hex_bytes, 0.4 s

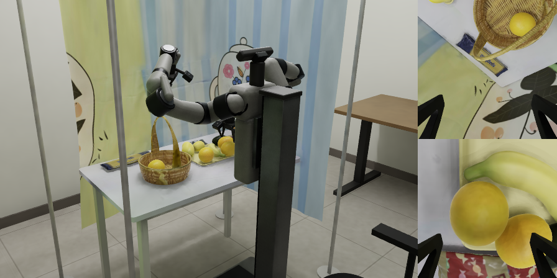R 103 721 1993, -4 100 4, -70 -5 71, 89. L -193 405 1752, -21 95 25, -15 23 -96, 89. Camera 826, 0 34 94, 100 0 0

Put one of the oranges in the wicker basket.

7F07F4A3374D7EF7F7019800800800800800800023
